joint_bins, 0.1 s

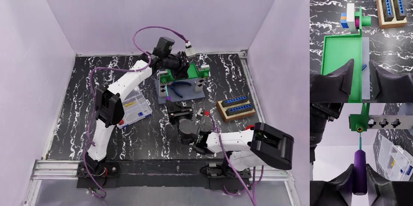R joints 66 76 23 47 57 92, 251 -32 199, 98 17 -6, -5 -6 -100, 22. L joints -38 127 125 -35 34 25, 411 -119 221, 17 -85 -49, -98 -18 -2, 29. Camera -186 13 939, 51 2 -86, 1 -100 -2

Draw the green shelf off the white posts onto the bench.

128 128 128 128 128 128 0 128 129 129 127 128 128 84
